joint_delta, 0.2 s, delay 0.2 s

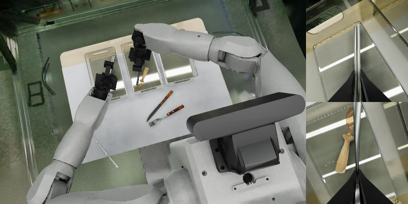R joints -60 -10 89 59 9 20 76, 551 112 36, -31 14 -94, 37 93 1, 5. L joints 9 54 -41 -101 48 35 -13, 546 278 30, 63 -15 -77, -42 -89 -17, 11. Camera 144 148 1124, 19 -5 -98, -26 -97 0

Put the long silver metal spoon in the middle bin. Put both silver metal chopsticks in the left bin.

R504508502484503508504495 L500494498510490486502489
